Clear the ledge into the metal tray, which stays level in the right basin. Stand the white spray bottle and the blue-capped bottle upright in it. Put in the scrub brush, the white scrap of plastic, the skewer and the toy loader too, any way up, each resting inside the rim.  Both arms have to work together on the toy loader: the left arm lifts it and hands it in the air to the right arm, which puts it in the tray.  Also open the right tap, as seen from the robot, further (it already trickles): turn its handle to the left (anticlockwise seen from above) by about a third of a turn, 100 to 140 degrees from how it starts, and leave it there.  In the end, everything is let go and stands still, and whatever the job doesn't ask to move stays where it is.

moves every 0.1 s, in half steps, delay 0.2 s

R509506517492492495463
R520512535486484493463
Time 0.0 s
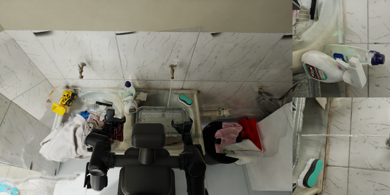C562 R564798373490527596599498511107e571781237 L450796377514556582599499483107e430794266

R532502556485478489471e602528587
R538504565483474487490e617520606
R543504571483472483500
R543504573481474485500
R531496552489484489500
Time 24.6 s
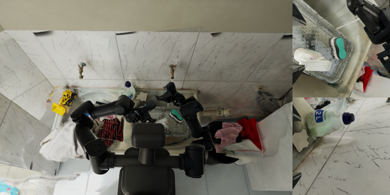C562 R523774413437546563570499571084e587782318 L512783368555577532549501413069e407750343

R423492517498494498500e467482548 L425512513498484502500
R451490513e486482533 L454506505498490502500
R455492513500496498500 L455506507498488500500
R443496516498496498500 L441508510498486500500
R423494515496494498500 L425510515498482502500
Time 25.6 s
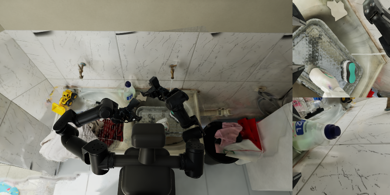C562 R497773420436551558567500574084e573775333 L484786374545579541568500426069e388746326

R457492509 L453506507500488502500
R455496513500498498500e486472527 L441508508498486500500
R439494512498494498500e484464533 L425510513498482502500e467478448
R469496512 L453506507500490502500e482490467
R471494508 L455508507500490502500
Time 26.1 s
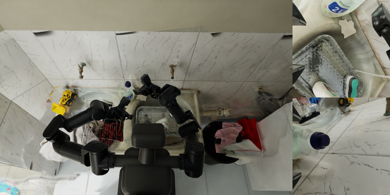C562 R485772422434551555565501576084e568771339 L471788376540580545576499434069e381742317

R467496508500498498500 L441508510498486502500
R457496509498496498500e488466525 L425510513498482502500
R472496506e505468522 L451508509498488502500
R497498508 L455508507498490502500
R504498504 L453506507498488500500
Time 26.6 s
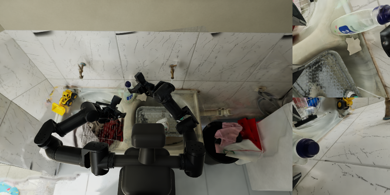C562 R475771424433553553563501578084e565765343 L456789379533581549583500444069e375735307

L447508511500486502500
Re517484509 L459508507500490502500
Re521482509 L478506503
R508502507 L482504503498496502500
L482504503498496500500
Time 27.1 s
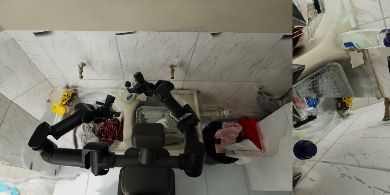C562 R476771425434553553563500578084e566762345 L446790381529581551587500451069e373730302

L480504503
Re518484507 L482504503500496502500
Re522482507 L484504501
R508500505 L486504501500496500500
L486504501500496500500
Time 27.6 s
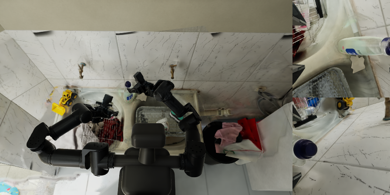C562 R476771425434553553563500578084e568761346 L443791382527582551588500453069e372728300

L486506501498496500500
L492504501
Re514486505 L496504500
Re512488505 L500502498
R504502504
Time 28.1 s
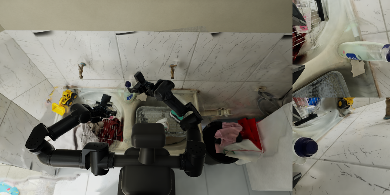C562 R475771424434553553563501578084e570759347 L440791383526582552589500455069e372727299

hold
hold
hold
hold
hold
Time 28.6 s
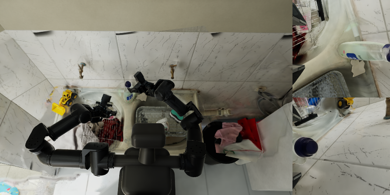C562 R476771425434553553563500578084e571758347 L440791383526582551589500455069e372727299

hold
R487518513
R476532522
R477530514
R479522511
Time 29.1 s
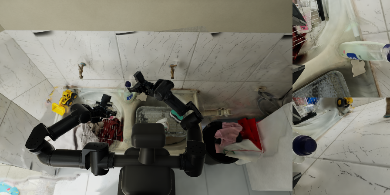C562 R474774428434553554563500577084e570758347 L440791383526582551589500455069e372727299

R481520513
R481522511e491486507
R483516509e495484510
R493512510
R493508508
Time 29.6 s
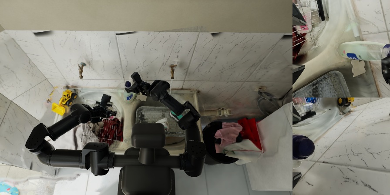C562 R470779430434553553563500578084e566757348 L440791383526582551589500455069e372727299

R488510505
R488510505
R488510505e497486508
R490508505e501484508
R500504506
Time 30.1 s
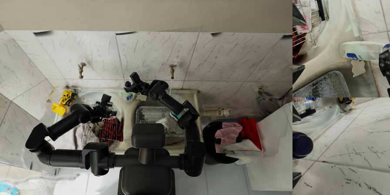C562 R467782432434553553563501578084e565756349 L440791383526582551589500455069e372727299

hold
hold
hold
hold
R500500500500502500460
R500500500500502500460
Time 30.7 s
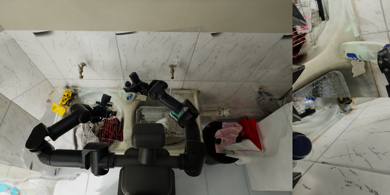C562 R467783433434553553563500578084e565754350 L440791383526582551589500455069e372727299

R498500498500500500460
R498500498500500500460
R500500500500500500460
R500500500500500500460
R500500500500500500460
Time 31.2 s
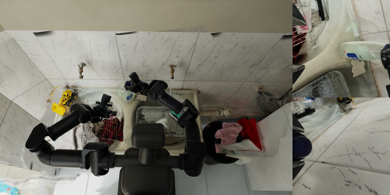C562 R467782433434553554563500577049e565754350 L440791383526582551589500455069e372727299

R500490498
R500480498
R499466492
R497454488
R494456496
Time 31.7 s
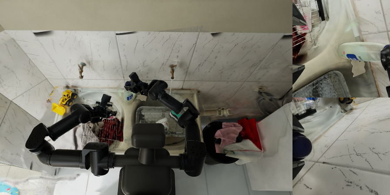C562 R468782431436555553564500577049e565754350 L440791383526582551589500455069e372727299

R496464506506500504490e508482507
R498476506e506484506
R497478508
R496478506
R494478506
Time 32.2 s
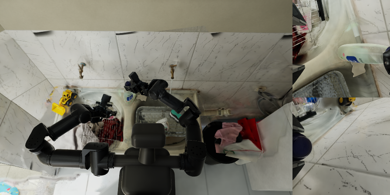C562 R468779430435555553564500577049e566752351 L440791383526582551589500455069e372727299

R494482504
R496488502
R498494500
hold
hold
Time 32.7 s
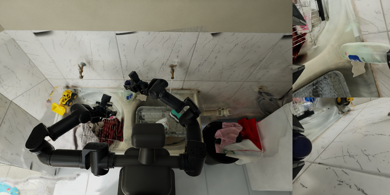C562 R467777430435553554563500577049e567752351 L440791383526582551589500455069e372727299

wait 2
R531500492500506500490
R559500484500512500490
R551510487498508498490
R551516483498508498490
R560508476498512500490
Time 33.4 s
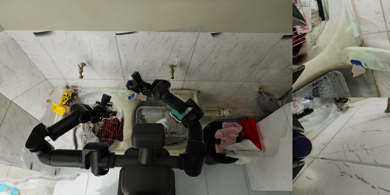C562 R475776429438553558568499574049e573754349 L440791383526582551589500455069e372727299

R574510477498514500490
R576514479500514500490
R574514477500514500490
R574514475498514498490
R551512481498508498490
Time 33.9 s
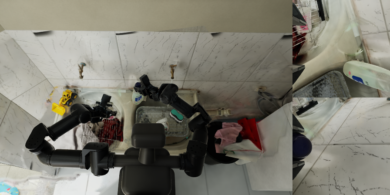C562 R490775424444552565575499566049e584759343 L440791383526582551589500455069e372727299

R551510481498508500490
R562510478498512500490
R576512477498514500490
R553512484498510500490
R551512483498510500490
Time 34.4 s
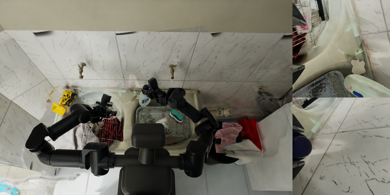C562 R503776420450552569581499559049e593762336 L440791383526582551589500455069e372727299

R561510480500512500490
R576512477500514498490
R553512484498510498490
R549512481498510500490e522512465
R562508478498512500490e529512456
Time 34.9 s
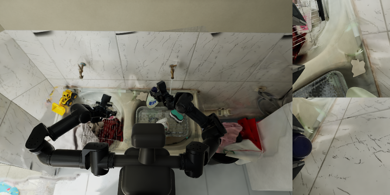C562 R519776415458552574587499550049e604764326 L440791383526582551589500455069e372727299

R578512473498514498490
R553514482498510498490
R549514479498510498490
R558512472498512500490
R574512469498516498490
